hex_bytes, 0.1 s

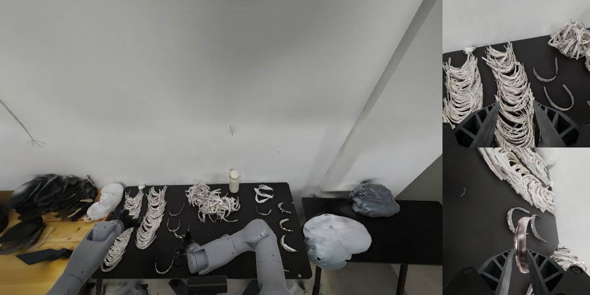R -238 1173 462, -49 56 67, 1 -76 65, 14. L -487 1073 530, 16 72 68, 97 0 -23, 39. Camera 1277, -1 71 71, 100 2 0

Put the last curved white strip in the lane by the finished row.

87D75387C7CE7FD773FFF80381580D8008008007CF
